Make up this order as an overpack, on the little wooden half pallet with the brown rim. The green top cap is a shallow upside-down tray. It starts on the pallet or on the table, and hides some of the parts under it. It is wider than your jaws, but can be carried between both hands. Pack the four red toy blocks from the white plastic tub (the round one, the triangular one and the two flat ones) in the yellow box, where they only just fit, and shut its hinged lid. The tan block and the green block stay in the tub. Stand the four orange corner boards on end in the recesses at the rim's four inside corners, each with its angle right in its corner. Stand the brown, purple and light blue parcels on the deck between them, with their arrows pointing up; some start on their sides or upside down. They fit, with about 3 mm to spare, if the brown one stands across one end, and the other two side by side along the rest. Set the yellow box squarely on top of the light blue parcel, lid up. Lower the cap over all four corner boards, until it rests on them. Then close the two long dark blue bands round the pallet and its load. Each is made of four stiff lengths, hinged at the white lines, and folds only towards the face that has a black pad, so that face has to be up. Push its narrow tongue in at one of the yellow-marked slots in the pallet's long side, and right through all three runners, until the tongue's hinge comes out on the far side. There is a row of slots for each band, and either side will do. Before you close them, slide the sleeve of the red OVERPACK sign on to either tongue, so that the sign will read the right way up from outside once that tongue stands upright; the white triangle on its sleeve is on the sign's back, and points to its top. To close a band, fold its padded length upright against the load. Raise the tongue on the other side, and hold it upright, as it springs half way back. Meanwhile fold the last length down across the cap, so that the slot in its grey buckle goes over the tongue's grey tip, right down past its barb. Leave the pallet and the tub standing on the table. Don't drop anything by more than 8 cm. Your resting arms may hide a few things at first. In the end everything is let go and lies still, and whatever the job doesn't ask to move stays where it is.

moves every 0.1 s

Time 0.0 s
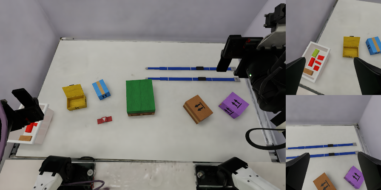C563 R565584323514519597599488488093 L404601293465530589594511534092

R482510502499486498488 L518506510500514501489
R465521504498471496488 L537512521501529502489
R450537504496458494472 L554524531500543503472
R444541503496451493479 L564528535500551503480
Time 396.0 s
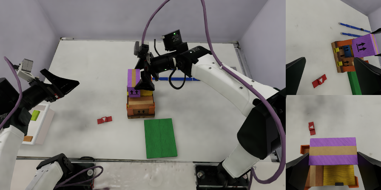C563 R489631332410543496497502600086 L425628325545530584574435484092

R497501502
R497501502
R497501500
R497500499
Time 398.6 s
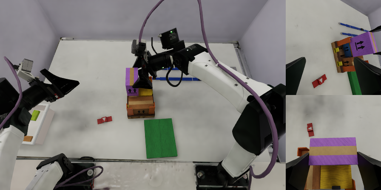C563 R487631334410543496496502600086 L425628325545530584574435484092

R496501504
R497504501
R499507500
R500508498499500500490
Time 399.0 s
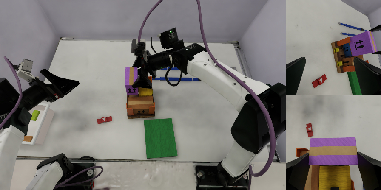C563 R486631334410543495496502600086 L425628325545530584574435484092

R500511497498500499490
R500513497
R500514498
R500516498
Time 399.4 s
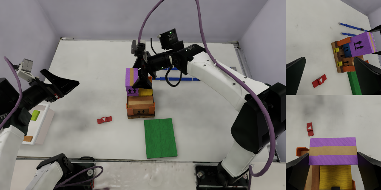C563 R487633334410543495496503600086 L425628325545530584574435484092

R499516498
R499516499
R499516499
R499515500500500500490
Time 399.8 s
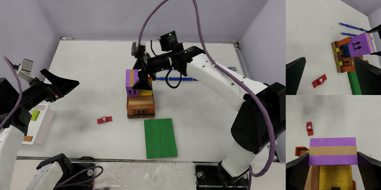C563 R487634334410543495496502600086 L425628325545530584574435484092

R499515500
R498513500500500500490
R498512501
R498511501
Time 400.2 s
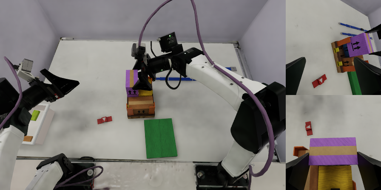C563 R486635334410543495496502600086 L425628325545530584574435484092

R498510500
R499510500
R499509499
R499509499
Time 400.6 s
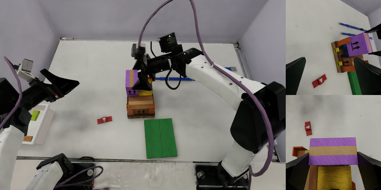C563 R486636334410542495496502600086 L425628325545530584574435484092

R499508499
R499506500
R500503500
R500500501
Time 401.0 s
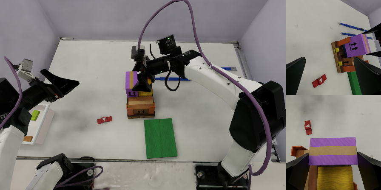C563 R486638334410543495495502600086 L425628325545530584574435484092

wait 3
R502501502501500501490
R503502504503499502490
R504504505503499502490
R504505503503498502490
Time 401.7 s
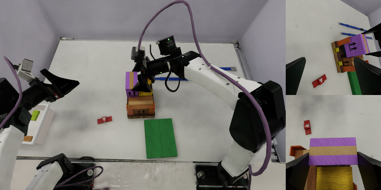C563 R486639334410542495495501600086 L425628325545530584574435484092

R505506503502498503490
R505506503502498502490
R504507502501498502490
R503507501501497503490
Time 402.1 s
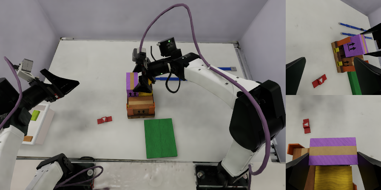C563 R486641334409541495494500600086 L425628325545530584574435484092

R502506500500498503490
R503507500500498503490
R503507500500498502490
R503504501
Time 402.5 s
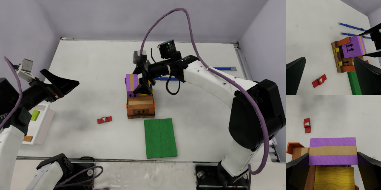C563 R486643334409540493492500600086 L425628325545530584574435484092

R503506501
R503507501500498502490
R503508500
R503509501
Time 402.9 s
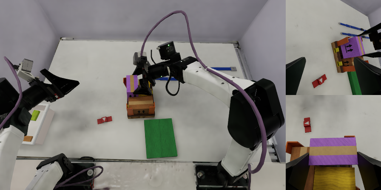C563 R486645333409540492492500600086 L425628325545530584574435484092

R503509501
R503509501
R502509500
R502510500
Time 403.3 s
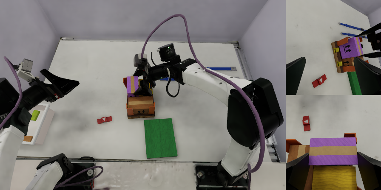C563 R487648334408540492492500600086 L425628325545530584574435484092

R502510500
R502510500
R501511500499500499490
R500511501498502497490
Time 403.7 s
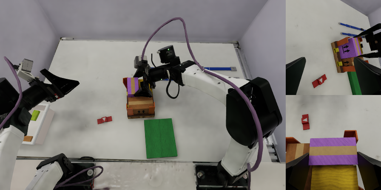C563 R487650334408539492492500600086 L425628325545530584574435484092

R500510502498503496490
R501510503499503496490
R502509504499503497490
R502509503499503497490
R502509503499503497490
R502509503499503497490
R502509503499503497490
R501508503499502497490
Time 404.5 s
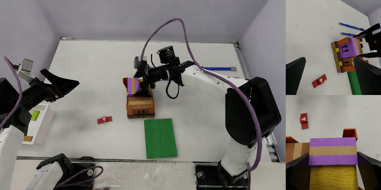C563 R487651334409541494493501600086 L425628325545530584574435484092

R501505502499502498490
R501501500
hold
hold
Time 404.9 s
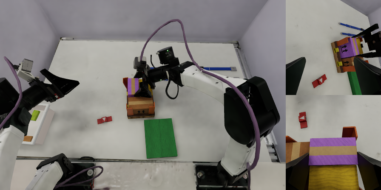C563 R487652334409542494494502600086 L425628325545530584574435484092

R501499500500500499514 L506504512503501511479
R501499500500500499507 L511508524507501522479
R506494499500500499506 L530509536511508533460
R509488497499499500500 L542506544516513540461
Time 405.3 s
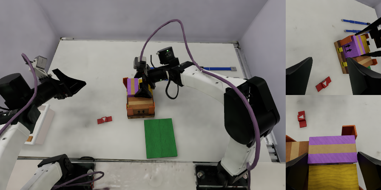C563 R487653335410543495495502600091 L434632329547535581581447475055

R513473494499496502500 L551507546517517542460
R515457490499493505500 L554505549519519543464
R516441494500494507500 L555505544519520538476
R514428497502496509500 L556506538517522534488
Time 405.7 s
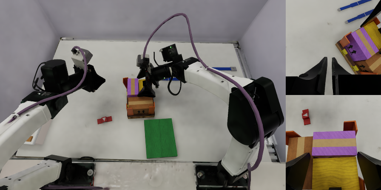C563 R491648334410544493495506600091 L456638339554545571583481448006

R525432498498507512500 L547505531516518524500
R538443496494516515500 L540504528515514516500
R561461495487530516500 L521519516509508510500
R574472499484540516500 L508533507504504507500
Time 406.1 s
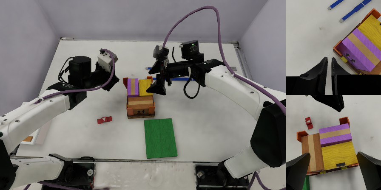C563 R505638331407536509515514598091 L468645343558549565576497435006

R577475498482543517500 L500524505503501504500
R577474498483543517500 L499518501502500503500
R576475496483542517500 L500507502503500502500
R576479494482541517500 L500500504504500502500
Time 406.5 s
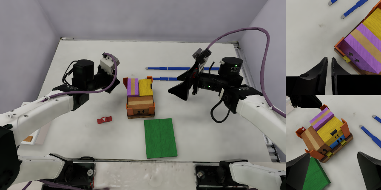C563 R531635327415529544552535577091 L468650343558550565575498434006

R576486490478541517500 L500501502503500502500
R576493485475541517500 L500503501502500502500
R573494485476539517500 L500503500
R570495485478537516500 L500503500
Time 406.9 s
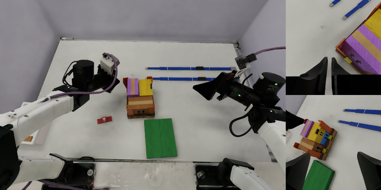C563 R555630323437527573572556541091 L468650344557549566576500434006

R555494491485528512500 L501502500
R542494496491521509500
R522496499495511505500
R510495500498505503500
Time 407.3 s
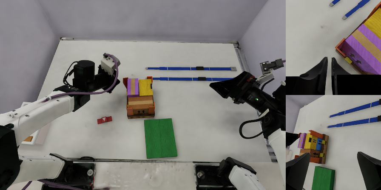C563 R568630321452530582573565519091 L468650344557549566575501434006

R503494500
R502493500
R502493501
R502493501
R502493501
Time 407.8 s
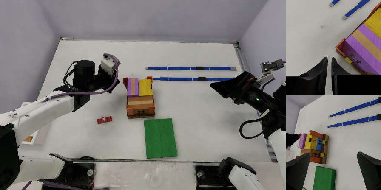C563 R568630321453531583573566517091 L468651344557549566575501434006

R502493501
R501493501
R500494501
R499496500
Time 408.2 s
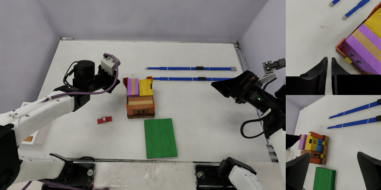C563 R569629321453530583573566517091 L468651344557549566575501434006

R499498500
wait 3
L501498501
L503496502501500499500
L505494503
L507491505502499499500
L508489506502499498500
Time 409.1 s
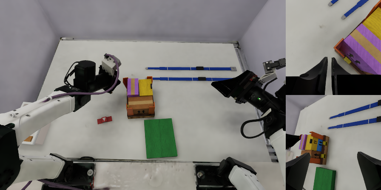C563 R569628321453529583573566518091 L469651344557550565575501434006

L508486508503498497500
L507483511504498497500
L507481512504498497500
L509481512505498497500
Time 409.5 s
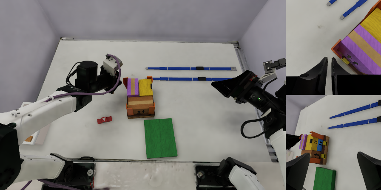C563 R568628321453529583573566518091 L470651344557550565575500434006

L511481511505499497500
L512483510505499497500
L511483510504499498500
L511483511505499497500
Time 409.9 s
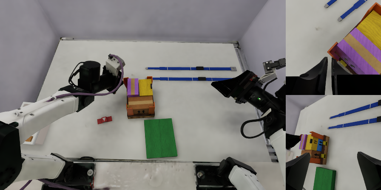C563 R568628321453529583573566518091 L472651343558550565575501433006

L511482511505499497500
L512483510504499497500
L512483510504499497500
L509485509504499498500
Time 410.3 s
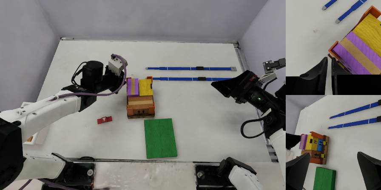C563 R568628321453529583573566518091 L475651343558550565574501433006

L505488508504499499500
L502490507503499499500
L501493506503499500500
L501495504503500501500
L500496503
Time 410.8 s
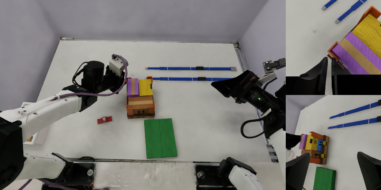C563 R568628321453529583573566518091 L475651343558550565574501433006

L501496503
L501496503
L501496503
L501496503
L501496503
L500497503
L500497502
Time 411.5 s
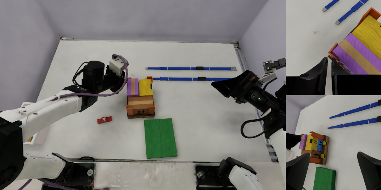C563 R568628321453529583573566518091 L475651344558549566574502433006

L500498501
hold
hold
hold
R483513480507482495482 L497498498499501499500
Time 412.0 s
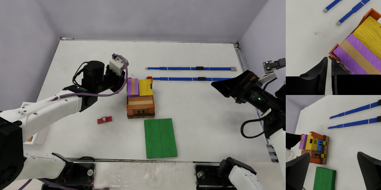C563 R568628321452529583573566519089 L475650344557548566574503433006

R466527461515463490482 L494496497498502498500
R455540446520452486461 L492487494497504498500
R451550438522448486473 L491479490495506498500
R455543442525450484460 L496464479495510498500
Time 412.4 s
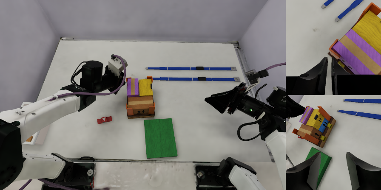C563 R559637311428526564567549556045 L474651342559551563573501431006

R458536447527452484474 L505447471497513498500
R463541448526452480467 L515451447497520499500
R467548447524451475482 L520465425495525501500
R465553440524448475489 L525485408492530503500
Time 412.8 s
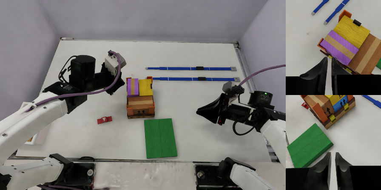C563 R550648301413531537546527585008 L477636331568550554561502421006

R463560432521445475500 L527498402491533504500
R464560438522449476500 L525507402491532505500
R469556448522456479500 L523512403491532505500
R481545463512473487500 L527514413496530502500
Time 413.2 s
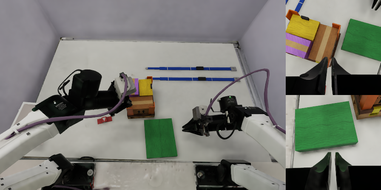C563 R537662287411546499500502600008 L487634304580553529533502406006

R490536477504487492500 L530515422500529498500
R498524487499496495500 L526539439500522498500
R501518489497499496500 L522557455499516498500
R502512488495500497500 L514563474500509499500
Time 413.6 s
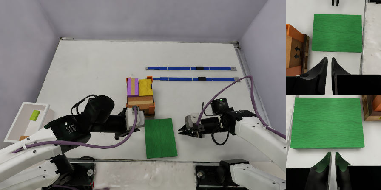C563 R535667286414550496492495600008 L493648284583555509510501400006

R502510486494500497500 L511559486501505500500
R503510484493501498500 L508548495502501501500
R503510484493500498500 L506543499501499502500
R503509485494500498500 L504526502
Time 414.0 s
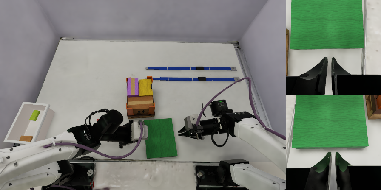C563 R536669284414551495493497600008 L494666280580559505506500400006

R502504491496500498500 L503512503
R501502494 L503500503
R500500496 L502497501
R500500497
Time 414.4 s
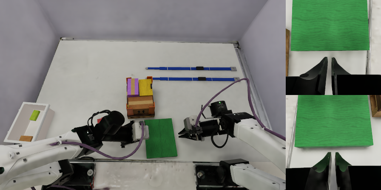C563 R536670283415552494493500600008 L496667281581558507507502400006

L499501498
L498502497
L498502497
L498502497
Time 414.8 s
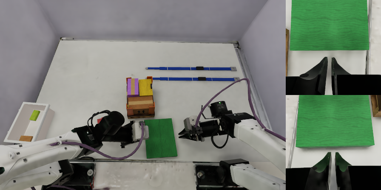C563 R536670283415552493493500600008 L495668281581558507507502400006

hold
hold
hold
hold
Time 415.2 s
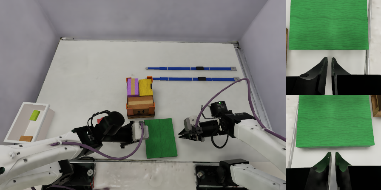C563 R536670283415552493493500600008 L495668281581559507508501400006

R497506505501501501500 L504504502501501498500
R494512508503501501500 L508508504502501498500
R492515511503502501500 L510511506502501497500
R492514514505502501500 L511512506502501497500
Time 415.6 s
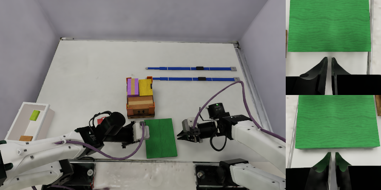C563 R534673282415552493493502600008 L496670281581558507508501400006

R493510513504502501500 L509510504
R494508510504501501500 L508507502501501498500
R494507505502500501500 L508507501
R494507502 L507508500499500501500
